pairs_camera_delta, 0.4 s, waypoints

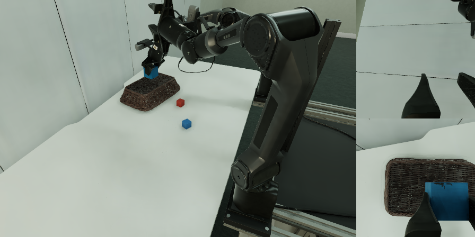R -129 -234 1068, -33 59 74, 56 -51 66, 50. L -76 -314 681, -56 -62 55, -10 71 70, 56. Camera 588, 0 -81 -59

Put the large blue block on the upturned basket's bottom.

R: position x=-5 y=+15 z=+18 rotation rx=+0.2 ry=+0.1 rz=+0.8 grip=-42 | L: position x=+0 y=+0 z=+0 rotation rx=-0.1 ry=-0.1 rz=+0.1 grip=+1
